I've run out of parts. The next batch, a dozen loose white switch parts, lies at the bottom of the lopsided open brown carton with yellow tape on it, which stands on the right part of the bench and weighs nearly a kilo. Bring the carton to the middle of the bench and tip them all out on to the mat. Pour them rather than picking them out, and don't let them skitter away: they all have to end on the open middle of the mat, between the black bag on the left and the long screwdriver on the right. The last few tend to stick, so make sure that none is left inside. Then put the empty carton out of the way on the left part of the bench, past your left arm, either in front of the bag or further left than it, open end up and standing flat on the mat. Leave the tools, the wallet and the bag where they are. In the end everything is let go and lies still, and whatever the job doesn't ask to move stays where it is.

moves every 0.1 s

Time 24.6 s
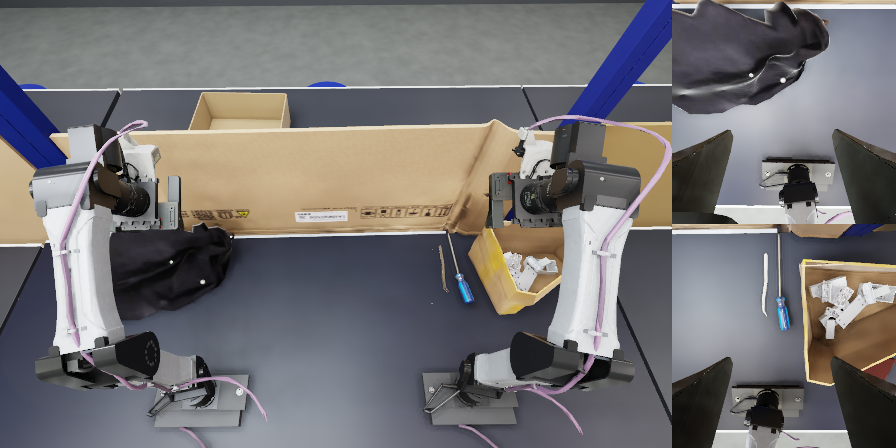C558 R591651344499587549600501501087 L414653344498588547600500503087

R504500498501503499461
R507501497502506498461
R513501494504510497477
R517498490506513496500
R522496486508518494500
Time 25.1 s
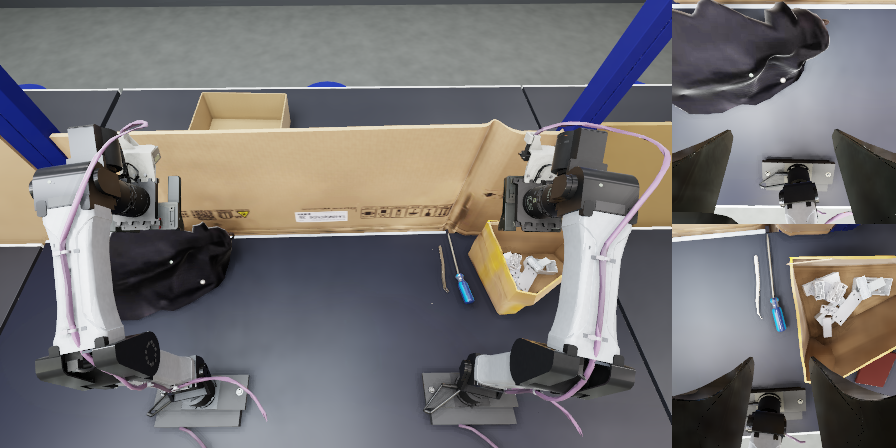C558 R595653344505586551600499492049 L414653344498588547600500503087

R525497485509520493500
R528499483510523492500
R529500482509524492500
R530501481509525492500
R531501481509526492500
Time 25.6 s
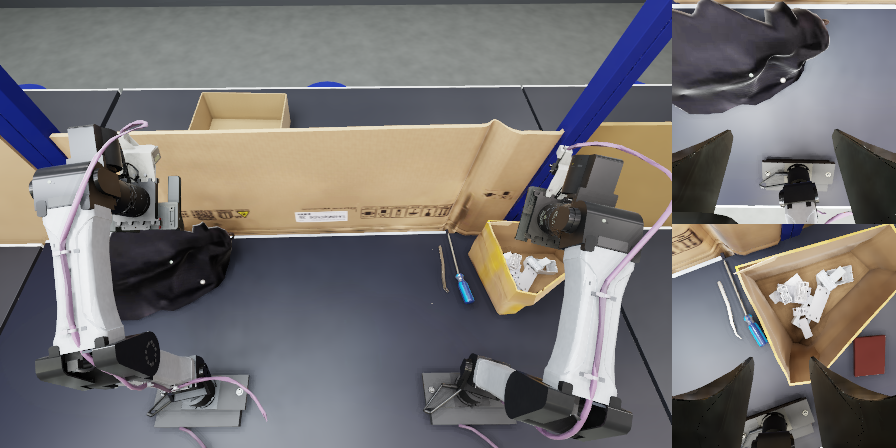C558 R605655339528578556593493464049 L414653344498588547600500503087

R531501480509526492500
R531501480509526492500
R531501480510526492500
R531502480510526492500
R522500484507519494500
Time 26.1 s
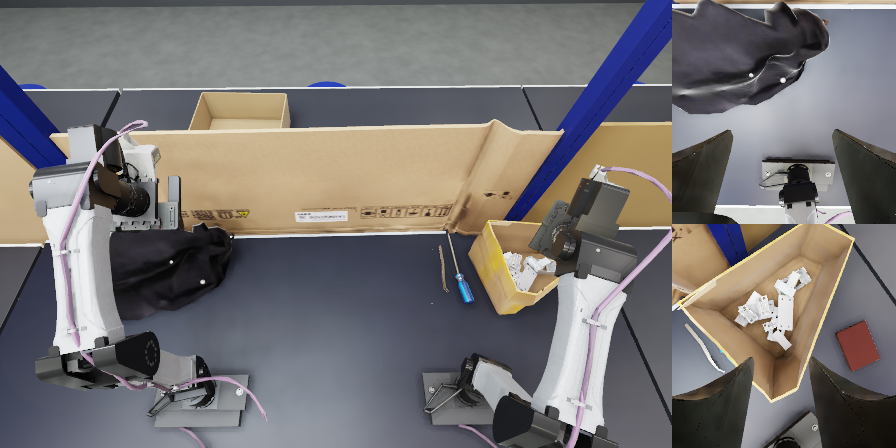C558 R617657333551568553577491437049 L414653344498588547600500503087

R520499485506518494500
R519499487506516494500
R519499486506516494500
R516498487506515495500
R514497489505513495500
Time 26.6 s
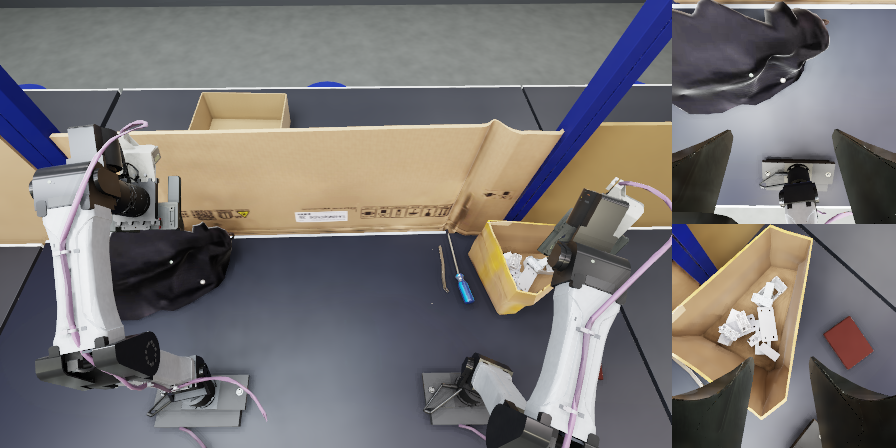C558 R623658330564562546564491424049 L414653344498588547600500503087

R512498490505511495500
R511498490504510496500
R511497490504510496500
R511496491504509496500
R509497492504508496500
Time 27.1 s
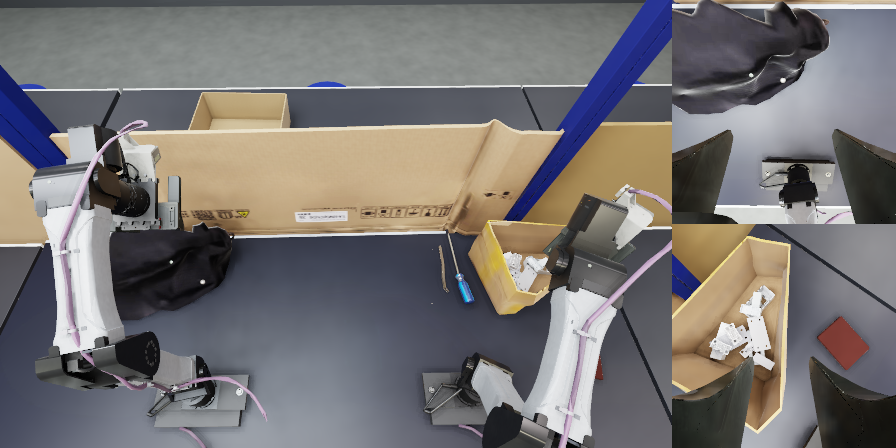C558 R627659328570558541555492417049 L414653344498588547600500503087

R506497493503506497500
R504496495502504498500
R503495496502503498500
R503495496502502498500
R503495496502502498500
